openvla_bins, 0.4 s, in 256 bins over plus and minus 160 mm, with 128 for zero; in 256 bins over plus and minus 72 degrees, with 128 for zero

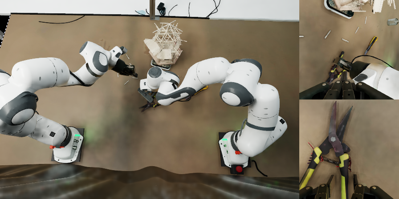R 36 -26 1335, 1 32 95, -72 -66 23, 40. L -84 -147 1168, 68 31 66, 72 -14 -68, 0. Camera 1273, -1 -32 -95

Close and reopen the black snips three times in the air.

128 128 129 128 128 128 1 128 128 128 128 128 128 0
